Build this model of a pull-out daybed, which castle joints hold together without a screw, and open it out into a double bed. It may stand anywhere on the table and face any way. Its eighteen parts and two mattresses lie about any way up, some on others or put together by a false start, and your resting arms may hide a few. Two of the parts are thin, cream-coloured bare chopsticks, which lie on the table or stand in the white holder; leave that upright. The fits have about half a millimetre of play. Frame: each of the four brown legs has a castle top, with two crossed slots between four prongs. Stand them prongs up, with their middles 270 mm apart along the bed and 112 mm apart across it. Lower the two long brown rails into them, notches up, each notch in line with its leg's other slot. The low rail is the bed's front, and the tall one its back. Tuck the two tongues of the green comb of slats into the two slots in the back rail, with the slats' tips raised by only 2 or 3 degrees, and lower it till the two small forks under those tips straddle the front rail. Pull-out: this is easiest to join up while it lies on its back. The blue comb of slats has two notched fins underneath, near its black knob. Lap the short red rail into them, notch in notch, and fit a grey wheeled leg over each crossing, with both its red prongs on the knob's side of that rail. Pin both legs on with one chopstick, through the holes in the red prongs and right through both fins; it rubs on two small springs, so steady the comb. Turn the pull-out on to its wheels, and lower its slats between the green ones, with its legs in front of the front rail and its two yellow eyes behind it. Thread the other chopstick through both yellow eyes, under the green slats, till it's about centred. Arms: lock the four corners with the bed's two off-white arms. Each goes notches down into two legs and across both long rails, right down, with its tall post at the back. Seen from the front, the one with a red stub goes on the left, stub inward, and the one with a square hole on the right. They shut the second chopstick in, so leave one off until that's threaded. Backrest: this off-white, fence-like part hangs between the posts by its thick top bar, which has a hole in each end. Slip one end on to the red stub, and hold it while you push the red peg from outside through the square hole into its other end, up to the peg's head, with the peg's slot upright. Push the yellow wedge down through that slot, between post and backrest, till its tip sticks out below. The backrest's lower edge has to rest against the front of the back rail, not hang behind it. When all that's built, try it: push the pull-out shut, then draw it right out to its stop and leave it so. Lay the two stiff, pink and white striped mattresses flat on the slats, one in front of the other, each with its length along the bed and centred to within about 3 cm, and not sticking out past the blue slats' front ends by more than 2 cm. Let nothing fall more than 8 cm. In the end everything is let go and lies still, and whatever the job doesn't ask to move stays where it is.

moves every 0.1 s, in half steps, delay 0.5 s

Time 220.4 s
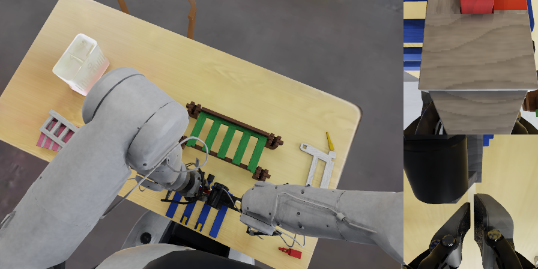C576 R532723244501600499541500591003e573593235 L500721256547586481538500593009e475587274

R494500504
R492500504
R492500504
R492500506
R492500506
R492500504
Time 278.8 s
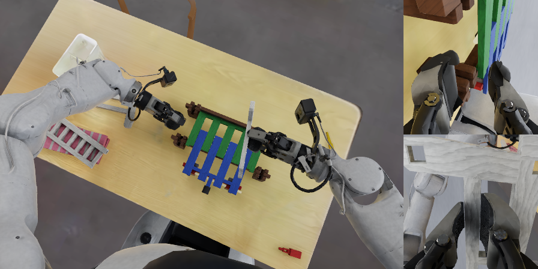C576 R528660288413509548507600494015e604637183 L482707307582538457534407484027e407628282

R540502492502508502490e497504474
R524502495502506502490e499502484
R510502496e500500492
hold
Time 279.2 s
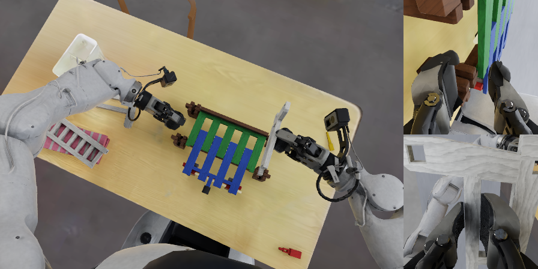C576 R543659286419500558500600500015e603640174 L482707307582538457534407484027e407628282

hold
hold
hold
R500514502
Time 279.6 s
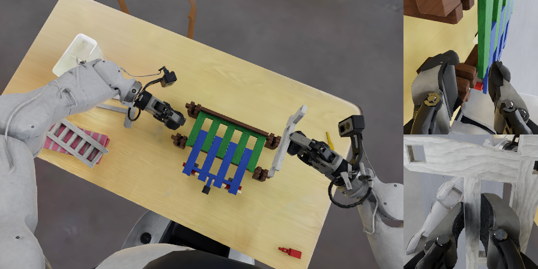C576 R548659285421498561499600502015e603641170 L482707307582538457534407484027e407628282

R500526502
R498554500
R496572498
R496586498
R498588500
R498586500
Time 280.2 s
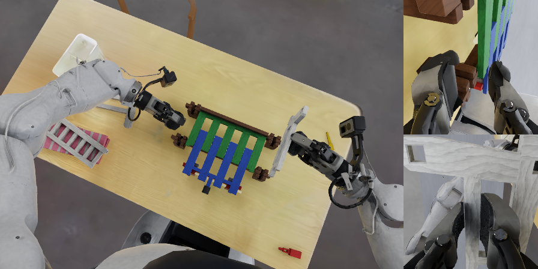C576 R549661286421498562499600502015e602642171 L482707307582538457534407484027e407628282

R496582500
R496568500
R496556500
R498536500
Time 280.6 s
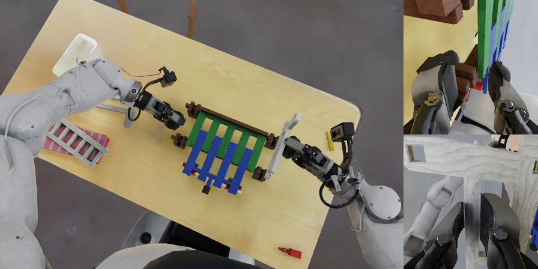C576 R549676285421498562499600503015e598647173 L482707307582538457534407484027e407628282

R496524498
R496510498
R496504498
hold
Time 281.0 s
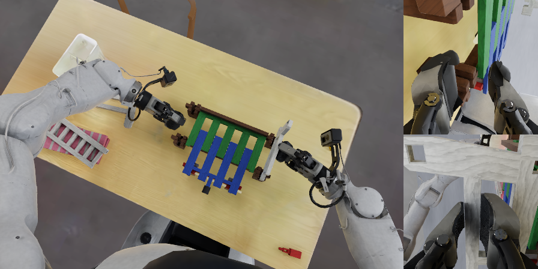C576 R549689285421498562499600502015e594652177 L482707307582538457534407484027e407628282

hold
hold
hold
L496494506
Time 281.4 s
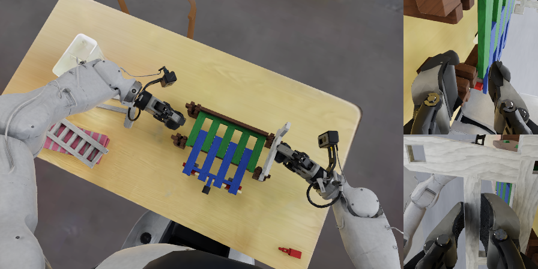C576 R549692285421498562499600502015e593654178 L482707307582538457534407484027e407628282

L493488512
L485470527
L484454535
L497434526510502498540
L512422509516508497540
L551436480532524492540
L582458462548534490540
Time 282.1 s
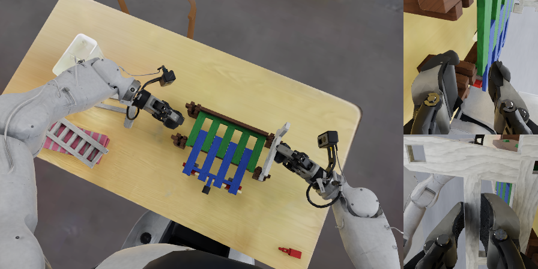C576 R549692285421498562499600502015e593654178 L480705308582538456535407485027e406626283

L606474445559544487540
L613484443565548487536
L619488438565548487521
L619490436565548487509
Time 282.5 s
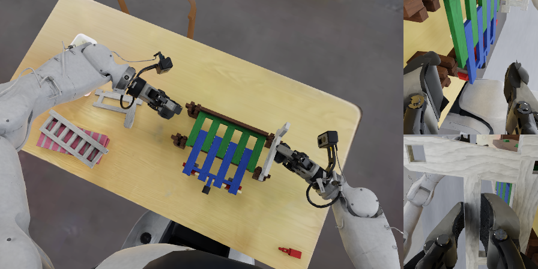C576 R549692285421498562499600502015e593654178 L482693312579543457533410471069e403619284

L619490436565548487500
L619490436566548489500
L613490439562546489500
L609488441560546489500
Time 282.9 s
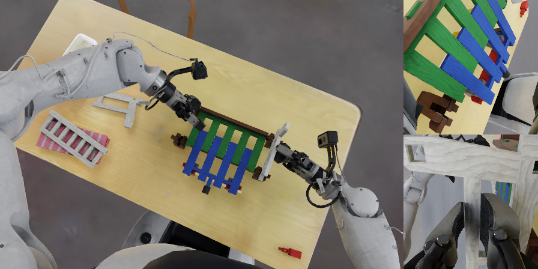C576 R549692285421498562499600502015e593654178 L503692302569558457510433426117e408612287

L580492456544534492500
L556492465528524493500
L525498487514510497500
L510498490
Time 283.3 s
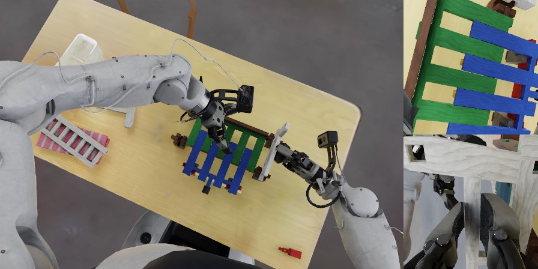C576 R549692285421498562499600502015e593654178 L525692291560573467479475405119e419610290

hold
hold
hold
hold
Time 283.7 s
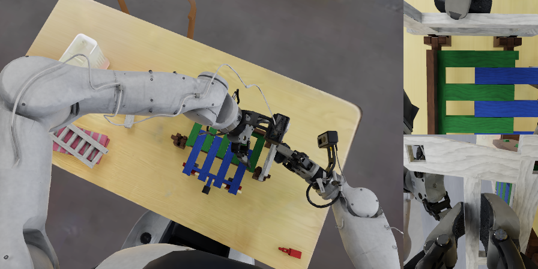C576 R549692285421498562499600502015e593654178 L538691285558577475461499408119e428609292

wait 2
R500502500
R502504500498500498490
R502508500
R502508500
R504508502
R502506502
R502506502
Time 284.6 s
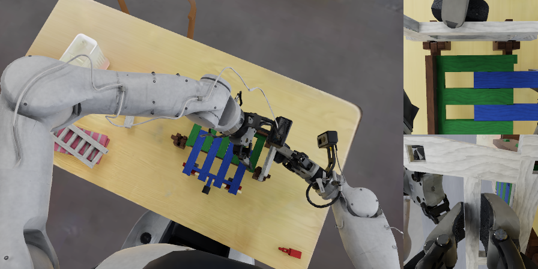C576 R548692285421499561499600501015e593654178 L538691284558577475461499408119e429609292

R502506502
R502506502
R502504502
hold
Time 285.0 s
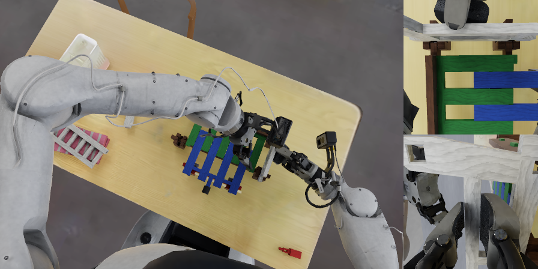C576 R548694285421499561500600501015e592654179 L538691284558577475461499408119e429609292

hold
hold
hold
R502504500
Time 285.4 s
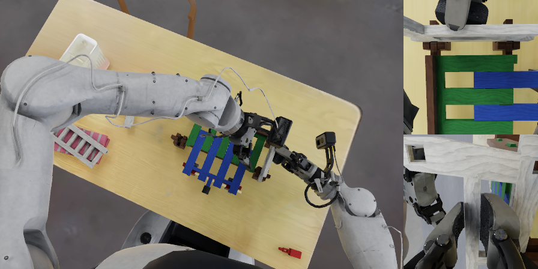C576 R549695285421499561499600501015e592655179 L538691284558577475461499408119e429609292

R500506500
R500506500502498500490
R500506500
R502508502
R500508502
R500506502
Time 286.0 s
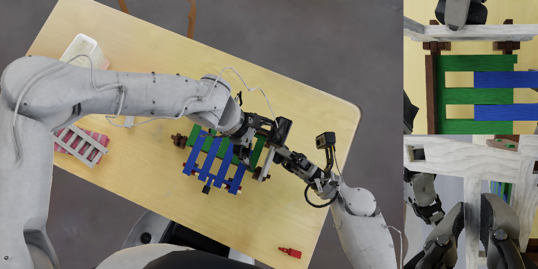C576 R549696285421499562500600501015e592655180 L538691284558577475461499408119e429609292

R500504500
hold
hold
hold
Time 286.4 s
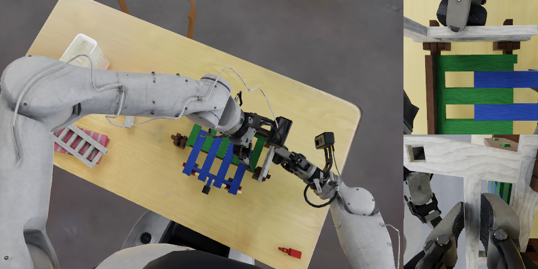C576 R549698285421499561500600502015e591655181 L538691284558577475461499408119e429609292

hold
R500502500
R500504500
R500508500
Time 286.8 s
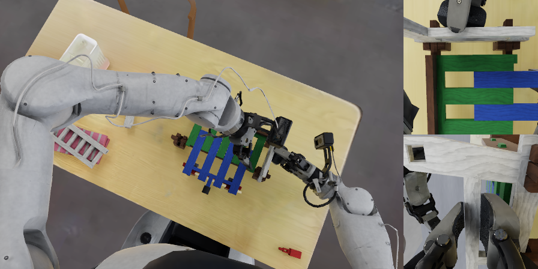C576 R549698285421499561500600502015e590656181 L538691284558577475461499408119e429609292

R500510500
R500508500
R502504500
R502504500
R500502500
R500502500
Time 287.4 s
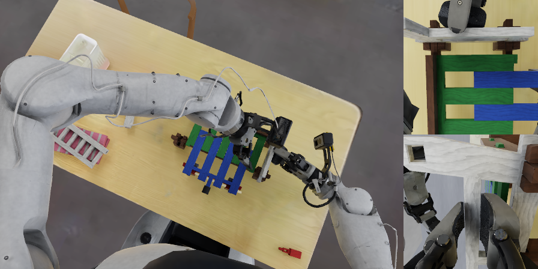C576 R549700285421499561500600502015e590656182 L538691284558577475461499408119e429609292

hold
hold
hold
R502502500498500500514
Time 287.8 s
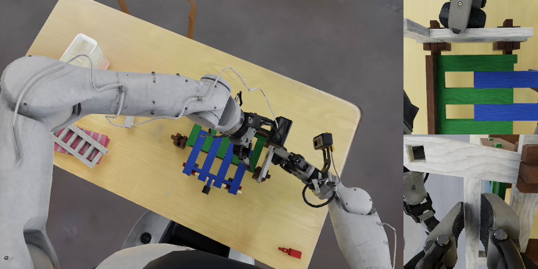C576 R549700285421498561499600502015e589657182 L538691284558577475461499408119e429609292

R500502500498500500511
R500502500500500500509
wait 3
R506498496
R514498491
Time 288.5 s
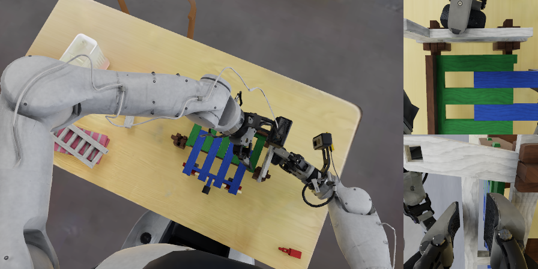C576 R549700285421499561500600501024e589657182 L538691284558577475461499408119e429609292

R529500481
R543502470
R541502470
R533502476
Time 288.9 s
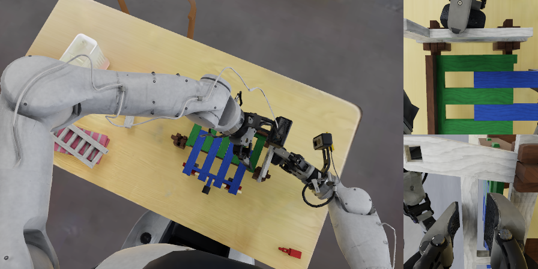C576 R548700285420499560499600502024e590656182 L538691284558577475461499408119e429609292

R517502487
R508502496
hold
hold
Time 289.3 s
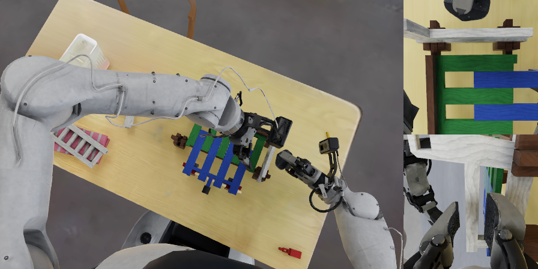C576 R555700280420499561499600502024e591655180 L538691284558577475461499408119e429609292

L482502507500500502460
L467506514502498502460
L429514527504496506460
L403520533504496510460
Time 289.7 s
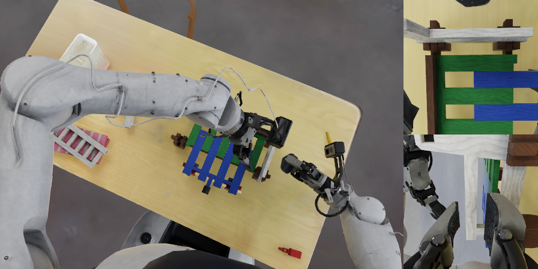C576 R557700279420499561500600502024e592655179 L538691284558577475461499408119e428609292

L386524539505494512460
L384524540507494512464
L380524542507494512479
L380524542505494512491e433474479
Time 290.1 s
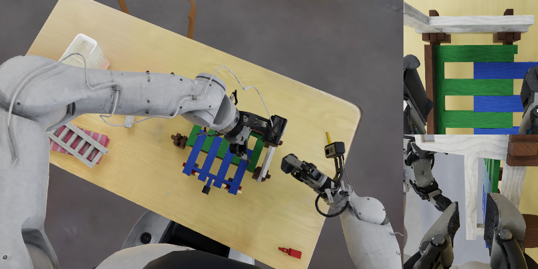C576 R557700279421499561499600502024e592655178 L528693288556579477463499407070e421607291

L380524542505494512500e437474477
L380524542507496512500
L380524542507494512500
L380524542505494512500
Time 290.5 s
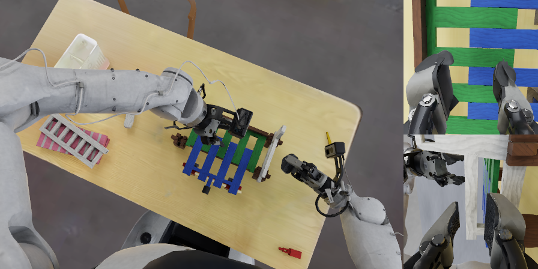C576 R557700279421499561499600502024e592655178 L508697295551584482466501406029e409605289

L382522542505494512500
L380524544507492512500
L378524544507492512500
L378524544505492512500
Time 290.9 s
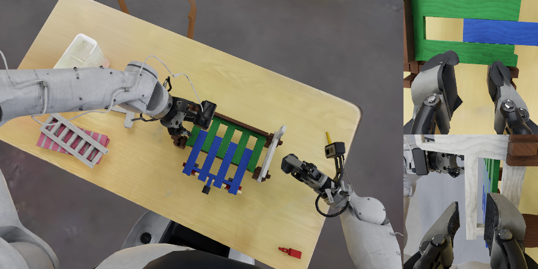C576 R557700279421499561499600502024e592655178 L483702303544589487469502405027e396602284

L378524546505492512500
L378524544507492512500
L382524540505494512500e483492485
L386524535504494510500e492492492
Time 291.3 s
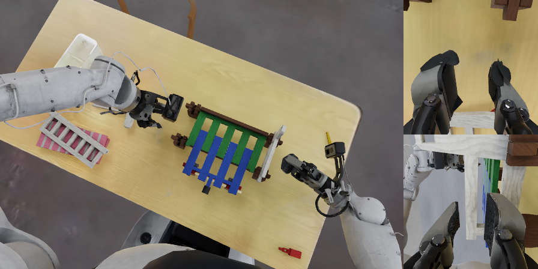C576 R557700279421499561499600502024e592655178 L460707311537593492472503404027e386601277

L413516532504494508500
L439512523502496506500
L473506511
L488504503
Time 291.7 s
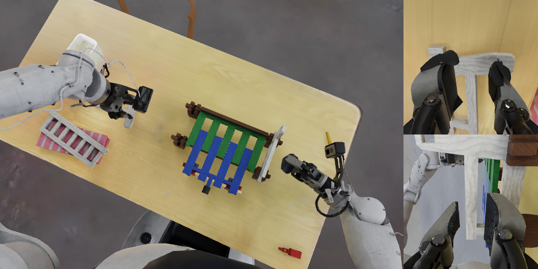C576 R557700279421499561499600502024e592655178 L436712319530595497476505403027e381600273

hold
hold
L502510498
L504518498
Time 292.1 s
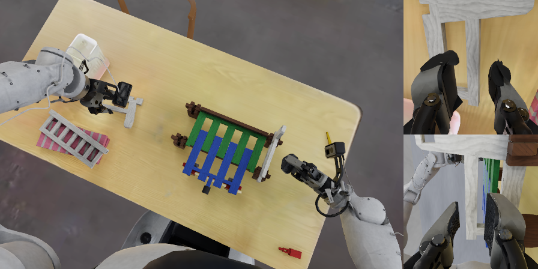C576 R557700279421499561499600502024e592655178 L423714325526596500478506403027e380600272

L506530500
L508540500
L508540498
L506534496
L502522498
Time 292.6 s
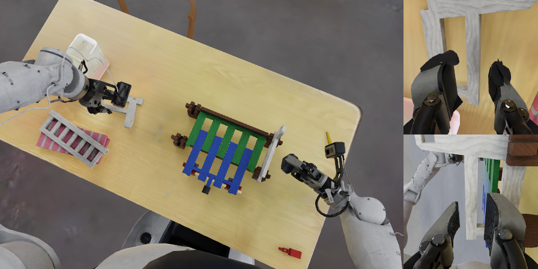C576 R557700279421499561499600502024e592655178 L424715324526596500477506403027e381600273

L500514498
L500508500
hold
L498502500500498500473
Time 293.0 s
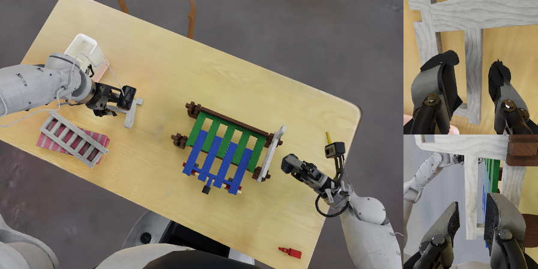C576 R557700279421499561499600502024e592655178 L426722324526596500477506403027e384603276

L498500502500498500473
L498500500500500502484
L498500500500500502484
L498500500500500500484
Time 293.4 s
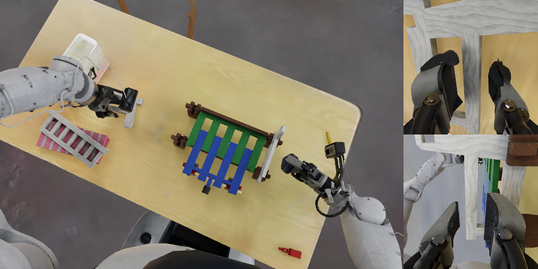C576 R557700279421499561499600502024e592655178 L426724324526597500477506403027e385604277

L498496500
L500490500
L504476500
L510462498
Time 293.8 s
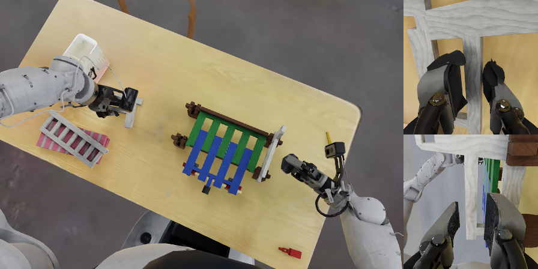C576 R557700279421499561499600502024e592655178 L426724324526597500478506403016e385604277

L520452495
L526448495e485470489
L524458497e492474492
L514468499
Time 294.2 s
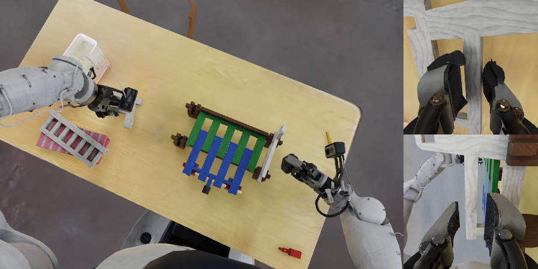C576 R557700279421499561499600502024e592655178 L426722324526597499478505403016e384603276

L506484498
L504494500
hold
hold
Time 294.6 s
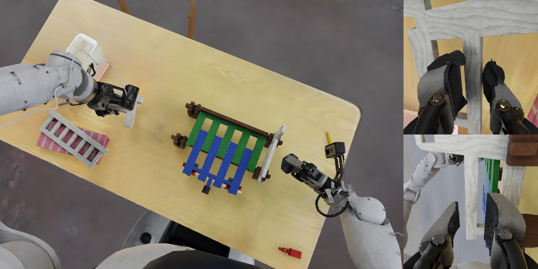C576 R557700279421499561499600502024e592655178 L430714322526597500478506403016e382599274

hold
R500480500500500500540 L518492497498490494490
R500460500500500500540 L536484494495480486490
R498420500500500500540 L569470487485464475490
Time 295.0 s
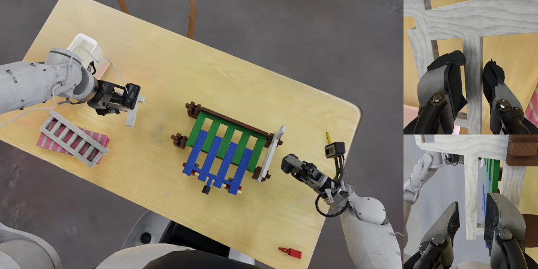C576 R557700279421499561499600502024e592654178 L431712322526597500478506403016e381598273

R498392500500500500540 L591462484474450465490
R494374500504498496540 L599458481464446464490
R488374503506496494539 L593462480456444466490
R465402512517486479523 L589464482450448466490
R445432521524476467510 L581468484446452469490
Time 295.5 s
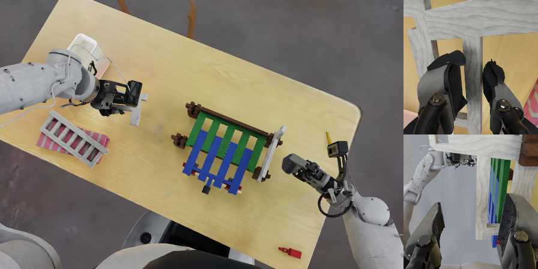C576 R557693279421499561499600500067e595651174 L438709320536593499494501400016e381598273

R422464534532468454500 L577472484440456469490
R408482540539462444500 L575472482438460469490
R400490543543458442500 L571474485438464467490
R400488543543458442500 L571474483436464465490
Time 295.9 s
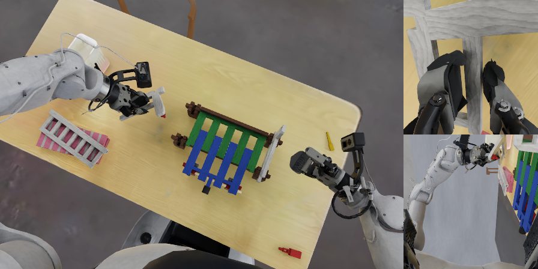C576 R555671279419502558507600505119e601643171 L459700316561578492530467411016e383599275

R400490545541460442500 L563484485442470467490
R402490543541460442500 L557490483448474466490
R400490541541458440500 L539508488463482478490
R398490541541458440500 L521524489477490487490
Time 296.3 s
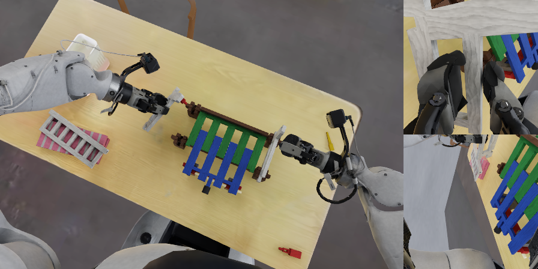C576 R538668286411524539538586535120e601642183 L475692313582554484539425447016e388602279

R400492541541460442500 L510524498492496494490
R404496541539460444500 L502522498e500528494
R423516532530468455500 L500510500e492522490
R441532523522476467500 L498504502
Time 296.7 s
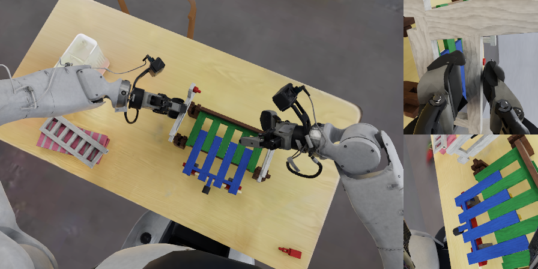C576 R517669295421556525554545571120e593639205 L487689311595527486525404487016e394610282

R471540511511488481500
R486536503504496494500
R496520500
R498510498
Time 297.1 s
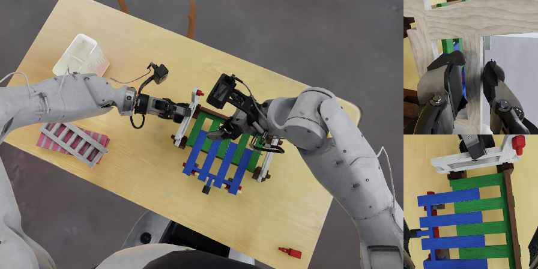C576 R502670302437574524545509589120e585634219 L488693310596525486524404489016e395614282

hold
hold
hold
hold
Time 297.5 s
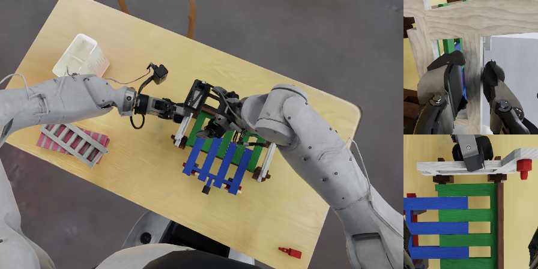C576 R498677303442578524541501591120e581633224 L488693310596525486524404490016e395615281

hold
L498504500
L498506500
L500508500
L502506498
L502506500e494516490
L502506500e492518490
L500508502
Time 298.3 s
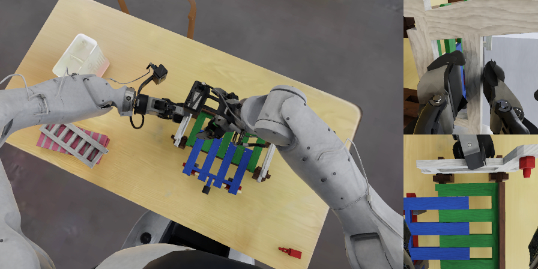C576 R498677303442578524541501591120e580634224 L487693311596526487524404489016e395616281

L500508500
L502504500
hold
hold
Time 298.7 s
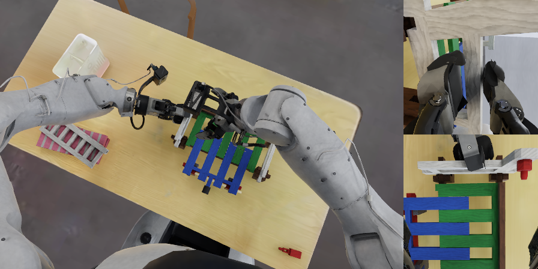C576 R498677303442578524540501591120e580634224 L488695311596525486524404489016e395618280

hold
hold
L500502500
L498502500
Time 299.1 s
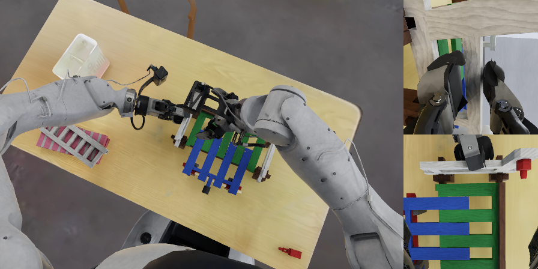C576 R498677303442578524540501591120e580634224 L488696311596526486524404489016e394619280

L498506500
L498508500
L498508500
L498508500e494514490
L498508500e494516490
L500508500
L500506500
L500506500
